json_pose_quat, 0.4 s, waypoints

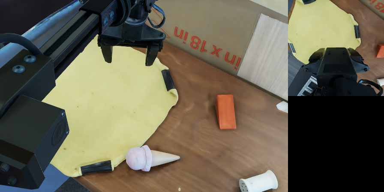R 313 98 127, 5 16 -99, 58 -81 -10, 56. Camera 13 -152 549, 47 35 -81, 59 -81 0
{"arm": {"position": [0.313, 0.098, 0.127], "rotation": [0.067, -0.951, -0.299, -0.048], "gripper": 0.056}}

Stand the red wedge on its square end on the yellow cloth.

{"arm": {"position": [0.322, 0.076, 0.121], "rotation": [0.072, -0.944, -0.310, -0.081]}}
